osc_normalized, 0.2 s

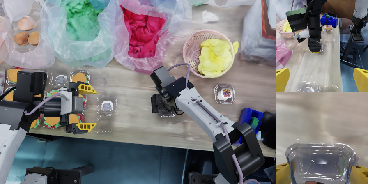R 290 -117 38, 0 0 -100, 12 -99 0, 72. L 233 133 257, 7 -92 -38, -100 -8 1, 90. Camera 107 -8 953, 25 1 -97, 3 -100 0

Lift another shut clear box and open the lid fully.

[0.000, -0.001, -0.005, -0.006, -0.002, 0.000, -0.49, 0.000, 0.000, 0.000, 0.000, 0.006, 0.001, -0.92]
